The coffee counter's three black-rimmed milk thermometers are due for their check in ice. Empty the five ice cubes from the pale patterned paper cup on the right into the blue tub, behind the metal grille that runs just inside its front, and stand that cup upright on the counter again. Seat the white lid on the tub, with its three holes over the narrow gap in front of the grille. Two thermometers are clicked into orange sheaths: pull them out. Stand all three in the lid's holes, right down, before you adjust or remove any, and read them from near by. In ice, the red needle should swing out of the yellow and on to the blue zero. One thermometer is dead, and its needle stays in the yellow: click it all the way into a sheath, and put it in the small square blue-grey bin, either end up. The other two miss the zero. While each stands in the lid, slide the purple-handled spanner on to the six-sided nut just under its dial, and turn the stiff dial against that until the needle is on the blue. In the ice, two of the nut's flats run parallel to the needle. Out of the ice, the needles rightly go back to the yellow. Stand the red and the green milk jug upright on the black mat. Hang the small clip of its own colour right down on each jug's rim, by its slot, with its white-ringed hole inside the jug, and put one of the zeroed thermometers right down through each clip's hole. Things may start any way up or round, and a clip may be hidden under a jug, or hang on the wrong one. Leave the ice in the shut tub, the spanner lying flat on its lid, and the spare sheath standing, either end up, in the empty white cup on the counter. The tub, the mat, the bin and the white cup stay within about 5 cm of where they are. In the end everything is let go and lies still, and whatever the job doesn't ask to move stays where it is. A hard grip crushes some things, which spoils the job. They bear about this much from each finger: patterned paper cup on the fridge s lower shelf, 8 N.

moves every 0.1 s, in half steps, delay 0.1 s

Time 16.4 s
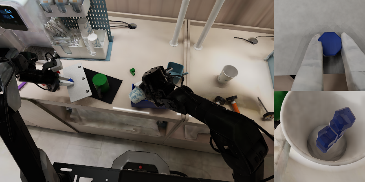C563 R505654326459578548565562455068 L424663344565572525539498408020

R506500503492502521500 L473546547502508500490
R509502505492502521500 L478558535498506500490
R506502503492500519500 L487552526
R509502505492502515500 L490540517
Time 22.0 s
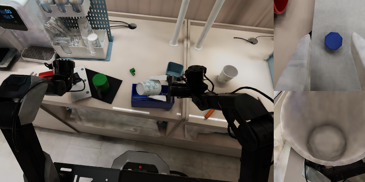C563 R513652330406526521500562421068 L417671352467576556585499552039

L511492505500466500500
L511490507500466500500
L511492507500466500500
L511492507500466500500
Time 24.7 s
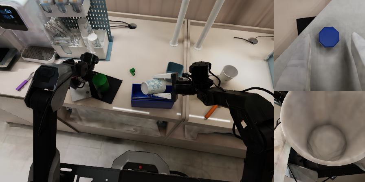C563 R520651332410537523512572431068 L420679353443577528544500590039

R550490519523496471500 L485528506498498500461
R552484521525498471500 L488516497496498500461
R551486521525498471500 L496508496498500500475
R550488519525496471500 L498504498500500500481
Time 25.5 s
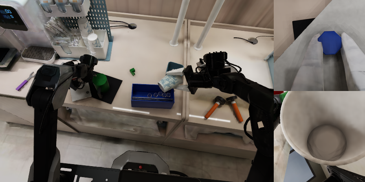C563 R540650339429561535548578461068 L418681353442577527544501590020

R534492512516498480500 L506430495
R533494510516498482500 L515420492504508498490
R535496510516498480500 L524420481502514496490
R535498510516498480500 L529424473500518496490
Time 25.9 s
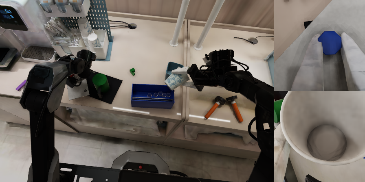C563 R547649341438566542560575472068 L420669350445579527548503588020

R533498510516498480500 L535428472500520496490
R534498512518498480500 L541432471497522494490
R534496512518496482500 L547434471495524494490
R521498508511498489500 L529454485500514496490
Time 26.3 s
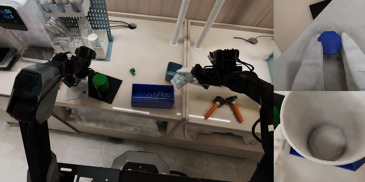C563 R553649343446569548571568483068 L427658343452583531561506579020

R525500509513500487500 L535456490502518496490
R532502513518498480500 L547454485497526494490
R533500510516498482500 L551448484499524494490
R538502512518496480500 L555448488501526494490
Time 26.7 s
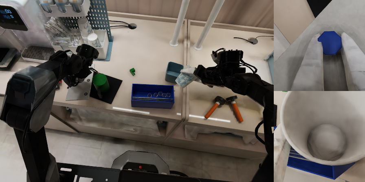C563 R558650345452570553578562489068 L433653341459585533570506571020

R544506513523496475500 L563456487499532494490
R533506510516500482500 L551468490500524496490
R533510509516498482500 L554472494500526496490
R540514514522496476500 L566476495497534494490
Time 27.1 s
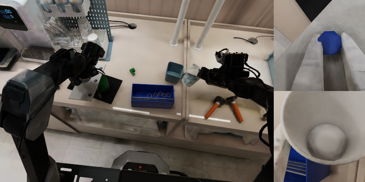C563 R566651348461568562587549501068 L445646338469587538584506554020

R533512509514500482500 L550478497499524494490
R531516509514498482500 L552482500502524496490
R540520514522496476500 L563488503500532496490
R533518509514500482500 L555492502502524496490
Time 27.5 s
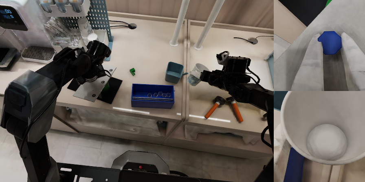C563 R573654350470564571594534509068 L456644338481589541594504535020

R533524507514498482500 L555496504502524496490
R540528514522496476500 L565502505500532496490
R533530509512500483500 L553500506502522496490
R533538507512498483500 L555504504502524496490
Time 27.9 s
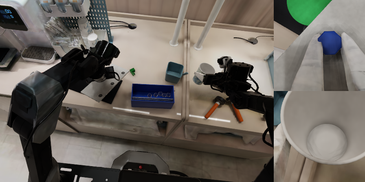C563 R579657352476560577597521513068 L465645338489590542598502520020

R542538514522496476500 L567508505500534496490
R535532508514500484500 L553502504502524496490
R526550501507500489500 L555504506504524496490
R523554508512498485500 L565510505502532496490
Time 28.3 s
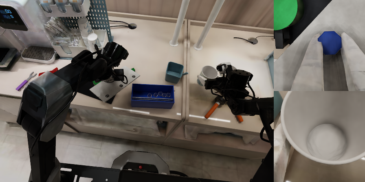C563 R586665354482553583598506517068 L477647339500591542600500499020

R519542504509500489500 L553504504502522496490
R510550497 L555506502502524496490
R502546502 L567512503504534496490
R502532502 L553506502504524496490
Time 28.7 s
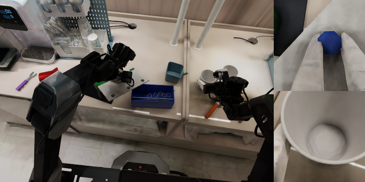C563 R588673355484550585598501518068 L488650340511590541598498479020

R502520498498500498525 L554508500504524496490
R502504500500500500525 L564508501506532495490
R502500500500500500514 L550504501504522496490
L554506496504524496490
